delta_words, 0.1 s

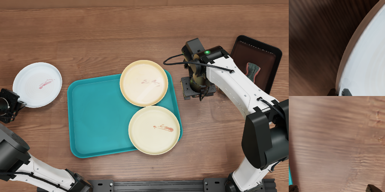R 167 815 291, 1 100 -3, 99 0 14, 50. L -449 850 267, 19 91 35, 43 -40 81, 5. Camera 900, -1 94 33, 100 1 0

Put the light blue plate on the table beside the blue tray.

R right 11 up 34 away 14 tipaway 4 ccw 2 tipleft 1 close 1 L left 2 down 1 near 1 tipaway 0 close 5
